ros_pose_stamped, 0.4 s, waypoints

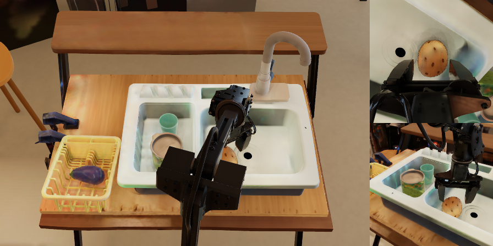R 283 -96 81, -1 5 -100, -46 89 5, 50. Camera -229 -3 847, 60 -1 -80, -3 -100 -1
pose: {position: {x: 0.2829, y: -0.0955, z: 0.0811}, orientation: {x: -0.237, y: 0.971, z: 0.027, w: 0.000}}
gripper: {position: 0.0504}

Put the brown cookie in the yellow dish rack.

pose: {position: {x: 0.2798, y: -0.0932, z: 0.0530}, orientation: {x: -0.236, y: 0.971, z: 0.030, w: -0.005}}
gripper: {position: 0.0508}
